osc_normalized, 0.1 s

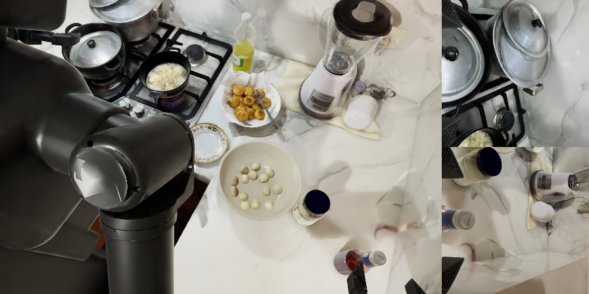R 84 -662 227, 81 7 -58, 9 -100 0, 94. L 373 342 252, 79 -19 -58, -25 -97 -2, 103. Camera -80 -374 870, 40 19 -90, 42 -91 -1

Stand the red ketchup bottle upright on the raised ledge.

[0.010, -0.003, -0.037, -0.002, 0.005, -0.005, -0.65, 0.000, 0.000, 0.000, 0.000, 0.000, 0.000, -1.00]
